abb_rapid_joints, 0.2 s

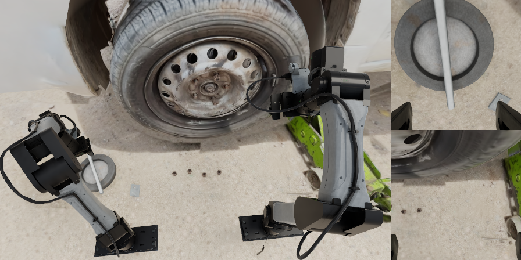R joints -13 77 99 -84 -7 -12, 276 -293 465, 48 1 -88, 1 -100 -1, 98. L joints 32 118 85 -57 2 12, 325 449 179, 2 -3 -100, 35 -94 3, 69. Camera -103 7 993, 53 -3 -85, -9 -100 -2
T_ROB_R: MoveAbsJ [-12.7,77.2,99.0,-84.1,-6.6,-11.7], vmax, fine, tool0;
T_ROB_R: g_MoveTo 98.2;
T_ROB_L: MoveAbsJ [32.3,118.2,84.5,-56.5,1.8,11.8], vmax, fine, tool0;
T_ROB_L: g_MoveTo 69.2;

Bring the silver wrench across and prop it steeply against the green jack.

T_ROB_L: MoveAbsJ [32.5,122.5,85.1,-53.3,0.2,8.5], vmax, fine, tool0;
T_ROB_L: g_MoveTo 61.7;
